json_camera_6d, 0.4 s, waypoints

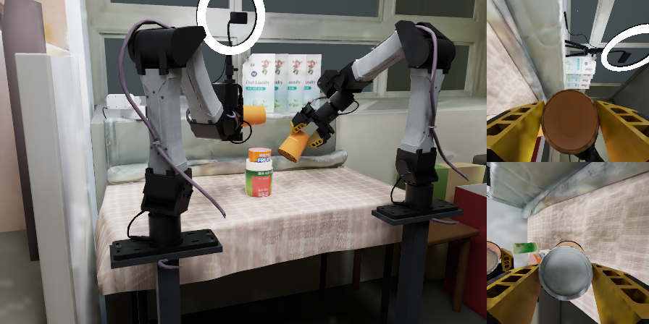R 177 -76 1240, -69 65 31, 72 56 41, 58. L -29 -129 1148, 8 -21 98, -2 -98 -21, 69. Camera 353, 0 -98 -22
{"right": {"position": [0.177, -0.076, 1.240], "rotation": [-0.096, -0.510, 0.855, 0.718, 0.559, 0.415], "gripper": 0.058}, "left": {"position": [-0.029, -0.129, 1.148], "rotation": [-0.997, 0.002, 0.078, -0.018, -0.978, -0.206], "gripper": 0.069}}

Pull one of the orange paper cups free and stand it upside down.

{"right": {"position": [0.178, -0.056, 1.255], "rotation": [-0.247, -0.592, 0.767, 0.887, 0.181, 0.425], "gripper": 0.056}, "left": {"position": [-0.029, -0.128, 1.148], "rotation": [-0.998, 0.003, 0.067, -0.016, -0.979, -0.202], "gripper": 0.068}}
